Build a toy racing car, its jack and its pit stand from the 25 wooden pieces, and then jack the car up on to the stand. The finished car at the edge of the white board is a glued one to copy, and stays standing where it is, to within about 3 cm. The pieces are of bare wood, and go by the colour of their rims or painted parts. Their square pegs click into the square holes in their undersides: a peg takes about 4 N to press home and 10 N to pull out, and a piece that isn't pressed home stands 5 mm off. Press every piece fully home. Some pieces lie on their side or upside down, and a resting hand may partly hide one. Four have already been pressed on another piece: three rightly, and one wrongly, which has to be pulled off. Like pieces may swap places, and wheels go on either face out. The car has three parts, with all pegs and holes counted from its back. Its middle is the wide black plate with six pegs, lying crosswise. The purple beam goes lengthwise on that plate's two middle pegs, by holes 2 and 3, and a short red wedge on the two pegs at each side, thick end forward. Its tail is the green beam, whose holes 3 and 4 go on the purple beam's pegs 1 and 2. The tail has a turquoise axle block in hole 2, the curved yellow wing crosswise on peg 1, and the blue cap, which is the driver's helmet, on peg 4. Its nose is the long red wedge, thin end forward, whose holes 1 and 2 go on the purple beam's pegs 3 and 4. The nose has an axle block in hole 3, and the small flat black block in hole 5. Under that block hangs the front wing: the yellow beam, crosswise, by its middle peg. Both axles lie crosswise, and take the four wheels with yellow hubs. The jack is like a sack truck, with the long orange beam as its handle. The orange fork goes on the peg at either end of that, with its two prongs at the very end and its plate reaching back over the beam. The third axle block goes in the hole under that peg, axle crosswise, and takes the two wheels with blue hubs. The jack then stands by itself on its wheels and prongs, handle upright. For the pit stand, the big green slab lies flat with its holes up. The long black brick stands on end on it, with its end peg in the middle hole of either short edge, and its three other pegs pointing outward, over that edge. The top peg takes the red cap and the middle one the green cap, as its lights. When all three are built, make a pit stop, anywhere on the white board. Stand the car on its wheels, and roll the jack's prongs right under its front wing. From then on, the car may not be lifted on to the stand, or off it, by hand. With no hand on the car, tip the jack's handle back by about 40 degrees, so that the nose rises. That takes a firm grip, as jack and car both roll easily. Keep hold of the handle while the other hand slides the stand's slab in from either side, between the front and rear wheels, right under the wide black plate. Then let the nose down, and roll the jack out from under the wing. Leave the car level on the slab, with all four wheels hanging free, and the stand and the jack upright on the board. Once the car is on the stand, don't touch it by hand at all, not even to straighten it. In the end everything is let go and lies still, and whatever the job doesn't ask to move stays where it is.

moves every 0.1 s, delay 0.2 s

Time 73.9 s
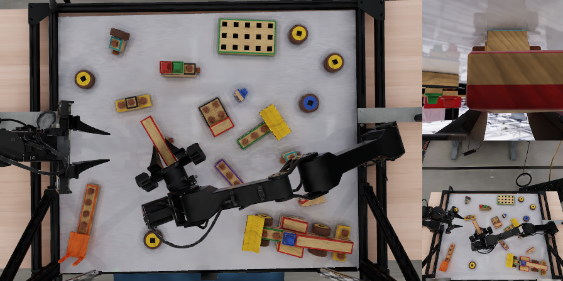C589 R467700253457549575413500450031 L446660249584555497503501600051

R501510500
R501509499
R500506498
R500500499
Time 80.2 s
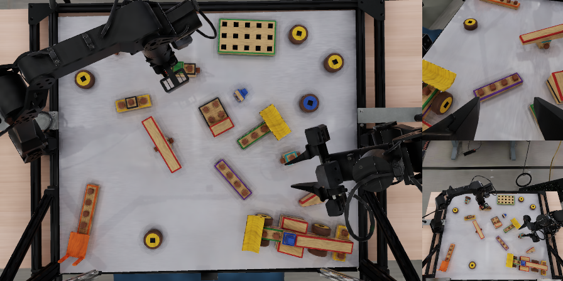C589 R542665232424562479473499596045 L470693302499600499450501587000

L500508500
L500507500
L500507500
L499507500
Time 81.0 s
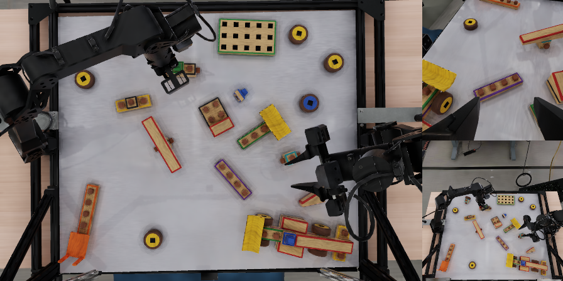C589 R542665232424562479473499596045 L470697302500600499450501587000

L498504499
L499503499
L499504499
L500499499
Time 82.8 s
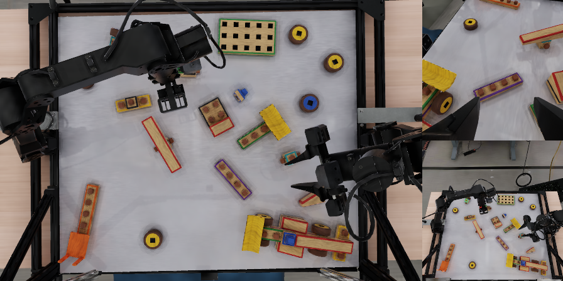C589 R542665232424562479473499596045 L476687285499600499490501599051

L503506439500542500500
L500508438500542500500
L495510439500541500500
L493513440500540500500
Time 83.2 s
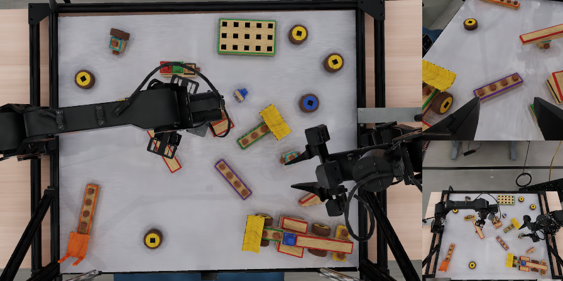C589 R542665232424562479473499596045 L479689260498600500547501588051

L491516450500534500500
L491519460500529500500
L494519477500517500500
L496517489500508499500
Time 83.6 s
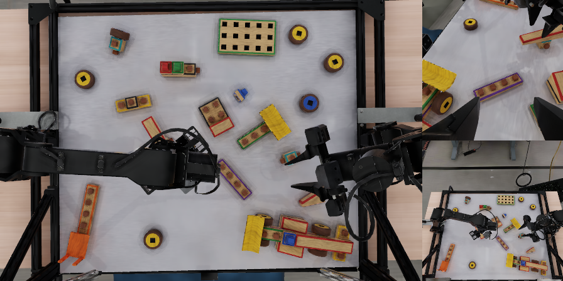C589 R542665232424562479473499596045 L477695239498600501583501556051

L498509497
L499503499
hold
hold
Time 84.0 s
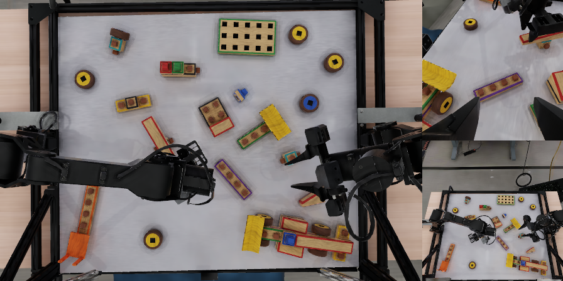C589 R542665232424562479473499596045 L476699236499600501587501549051

hold
L501506500
L500513501
L500515500
L499513500
L500508500500500501460
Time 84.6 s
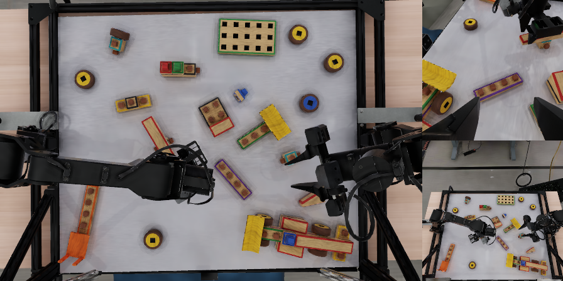C589 R542665232424562479473499596045 L476703236499600501587501550051

L500503500500500501460
L500500500500500500462
L500500500500500500470
L500500500500500500470
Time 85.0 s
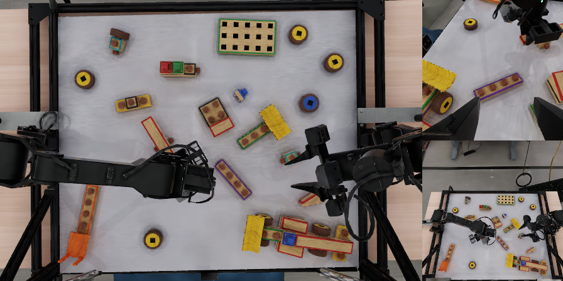C589 R542665232424562479473499596045 L476705236498600501587501550031

L500500500500500500470
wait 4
R495492501500501501517 L500489502500497500490
R489485502500502501517 L499479503500494500490
R471488508500506501510 L496475515500478500490
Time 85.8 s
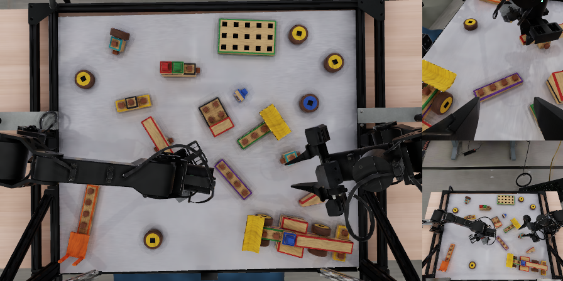C589 R541664232424562479473499596051 L476704236499600501587501550031

R455494513500510502500 L493478526500462500490
R445504519501512502500 L490484533500452500490
R443510521501512502500 L488489533500450500490
R445519526500512502500 L485493533500450500490
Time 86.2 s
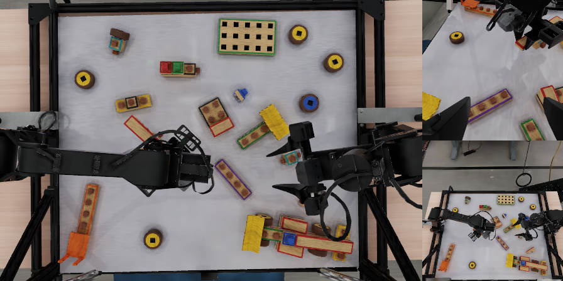C589 R525661236421560488484499599061 L473695245498600500556501583031

R448523528500512503500 L485494531500450500490
R452528531500512503500 L484496530500450500490
R455531532501512502500 L483498529500449500490
R459534534501511502500 L481499528500449500490
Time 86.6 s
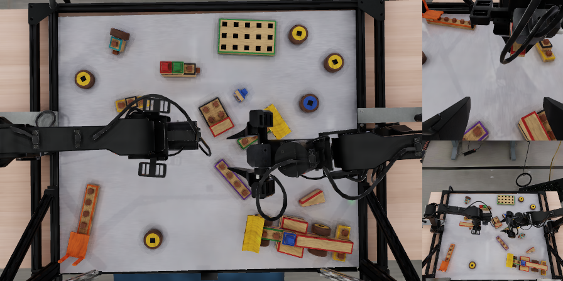C589 R504671247419558502501498600061 L466692258499600499489501599031

R462536536501511502500 L481499527500449500490
R466539537500511502500 L480501525500449500490
R469539536500511502500 L480502524500450500490
R473535532500509502500 L479505522500450500490
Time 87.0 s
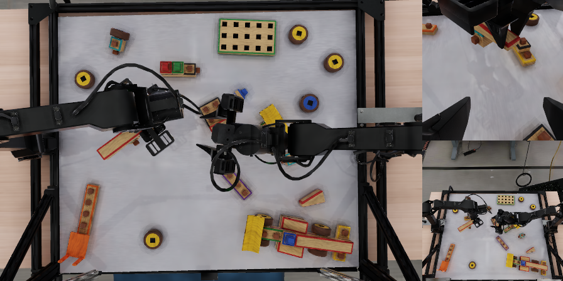C589 R488686261419556516517497599061 L458692268500600499427501568031

R476529527501507502500 L479507521500450500490
R480519517501504501500 L480511518500455501490
R484511510 L482513515500461500490
R492504503 L487515509500474500490
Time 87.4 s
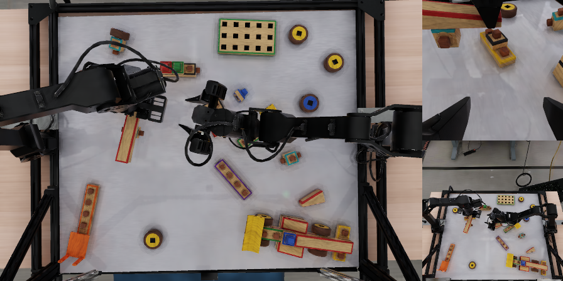C589 R479699272420554525527496596061 L449695276500600499400500506031

R498501500 L492516506500484500490
L498509503500494500490
L500503501
hold
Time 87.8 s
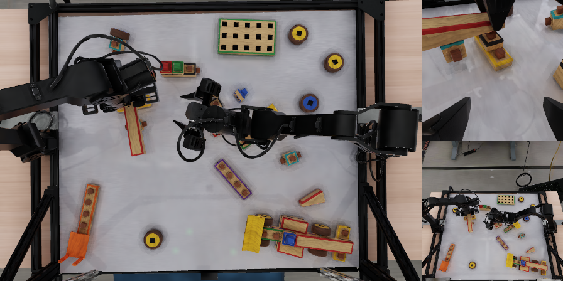C589 R477700273420554525528496596061 L446700279501600499402500480031

hold
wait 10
L500502499
L499504498499501500490
L498504498
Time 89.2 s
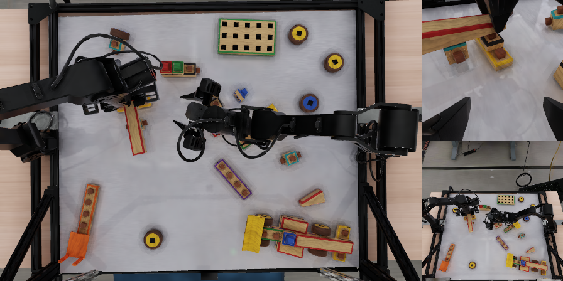C589 R477700273420554525528496596061 L446700279501600499402500480031

L499503499
L500503500
L499504500
L499505500
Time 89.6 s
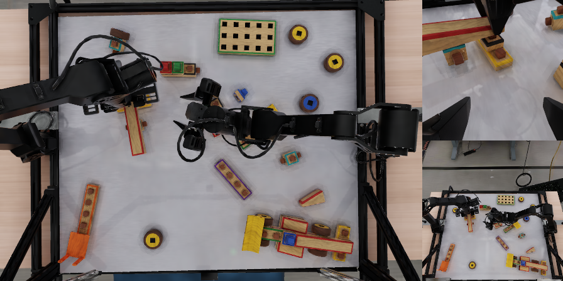C589 R477700273420554525528496596061 L446701278500600499402500481031

L500505500
L499503499
hold
hold
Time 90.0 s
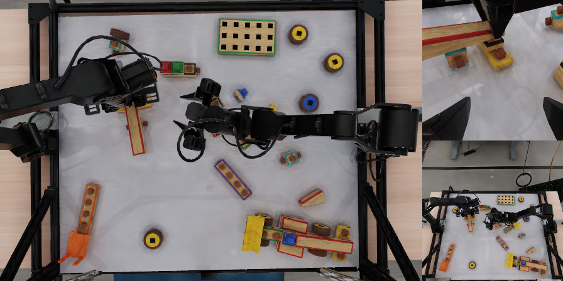C589 R477700273420554525528496596061 L446703278500600499402500481031

hold
L499503500
L499506500
L499508499498499499490
L498508499496500499490
L498505499501500500490
